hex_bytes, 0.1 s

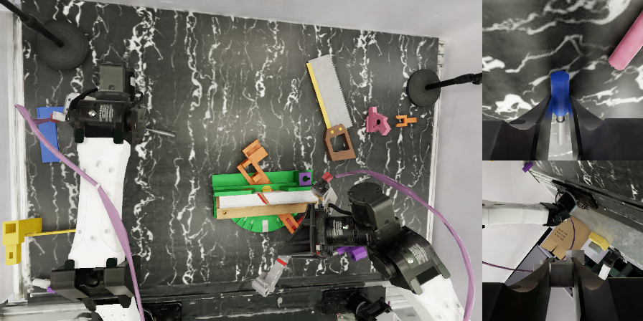R 193 540 -224, -78 60 -16, 59 63 -51, 18. L -130 706 38, -20 98 5, 23 0 97, 15. Camera 723, 18 98 -7, 98 -18 0

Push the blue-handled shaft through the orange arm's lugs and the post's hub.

8327E68097F785C750FFF7AF8377CF7AC7D0851FFF
